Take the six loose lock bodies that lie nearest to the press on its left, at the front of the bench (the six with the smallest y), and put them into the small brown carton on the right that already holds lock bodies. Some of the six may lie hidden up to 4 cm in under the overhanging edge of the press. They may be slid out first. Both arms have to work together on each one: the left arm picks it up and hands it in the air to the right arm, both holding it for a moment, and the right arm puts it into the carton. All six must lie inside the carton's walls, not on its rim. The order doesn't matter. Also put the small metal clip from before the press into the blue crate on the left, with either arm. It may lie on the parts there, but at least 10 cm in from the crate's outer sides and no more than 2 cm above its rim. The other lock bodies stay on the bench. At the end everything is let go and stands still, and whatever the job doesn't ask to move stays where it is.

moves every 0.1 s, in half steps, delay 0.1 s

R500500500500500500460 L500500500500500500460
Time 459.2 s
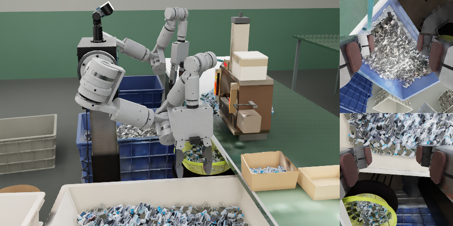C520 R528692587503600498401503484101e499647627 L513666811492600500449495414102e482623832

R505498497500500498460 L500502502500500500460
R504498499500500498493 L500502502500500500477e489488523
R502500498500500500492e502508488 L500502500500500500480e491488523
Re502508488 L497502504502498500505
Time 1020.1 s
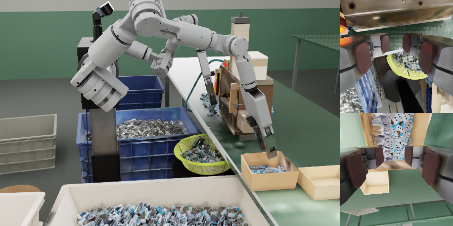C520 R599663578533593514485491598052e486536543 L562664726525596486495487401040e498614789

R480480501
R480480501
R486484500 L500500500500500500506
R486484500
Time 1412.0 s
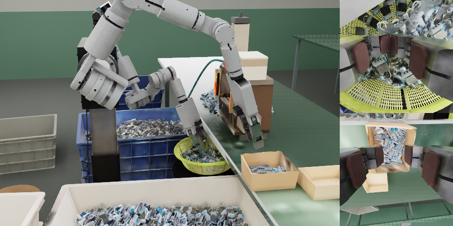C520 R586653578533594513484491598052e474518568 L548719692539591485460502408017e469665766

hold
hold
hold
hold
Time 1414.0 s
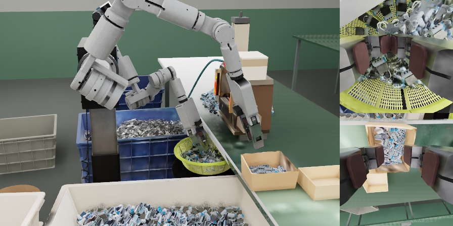C520 R586653578533594513484491598052e474518568 L548719692539591485460502408017e469665766

L500498500
hold
L498498500
hold
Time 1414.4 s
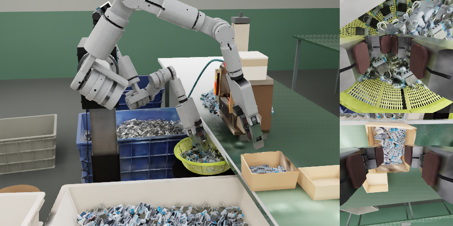C520 R586653578533594513484491598053e474518568 L548718692539591485460502408017e469665766

L500498498
hold
L500498500
L500496502e509494507
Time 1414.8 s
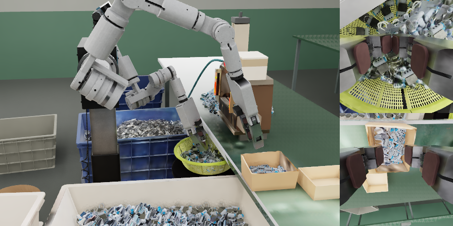C520 R586653578533594513484491598052e474518568 L548718692539591485460502408018e469665766

L500496500e509494507
L500494500
L500494500
L500492500
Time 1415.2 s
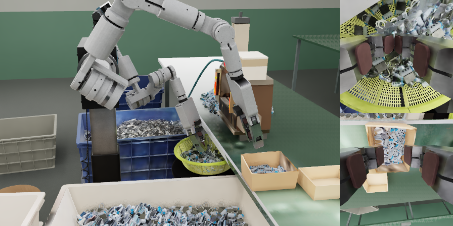C520 R586653578533594513484491598051e474518568 L547718692538591485460501408017e470664766

L496482499
L494474499
L496484497
L496486501500500500521
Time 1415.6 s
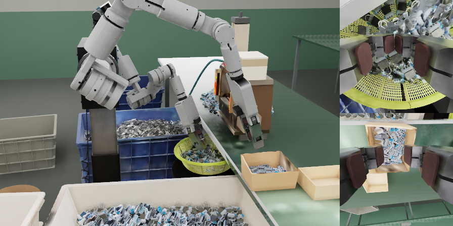C520 R586653578533594513484491598052e474518568 L546716693538592486460502408018e471663765

L489480504500500500521e511490508
L492482503500500500505e511492508
L496488501
L498496500
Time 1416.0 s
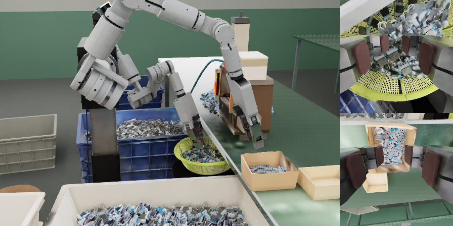C520 R586653578533594513484491598053e474518568 L545711692537591485460501408038e473662765

hold
L500500500500500500507
L500500500500500500505
hold
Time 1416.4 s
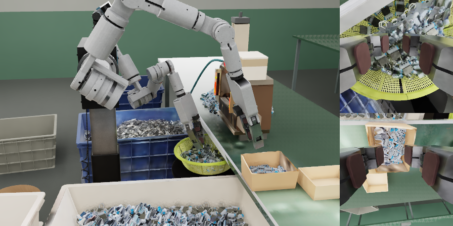C520 R586653578533594513484491598052e474518568 L544712693537592485460502408038e473662765

hold
L500500500500500500507
hold
hold
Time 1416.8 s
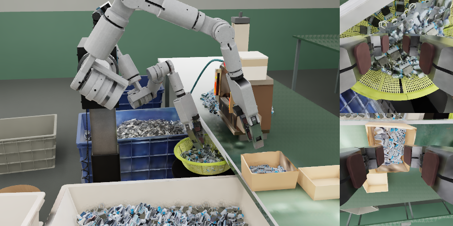C520 R586653578533594513484491598052e474518568 L544712693537592485460502408038e473662765

hold
L500500500500500500507
hold
hold
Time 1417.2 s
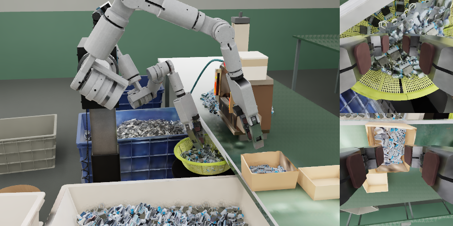C520 R586653578533594513484491598053e474518568 L544712693537592485460502408037e473662765

hold
L500500500500500500506
hold
hold
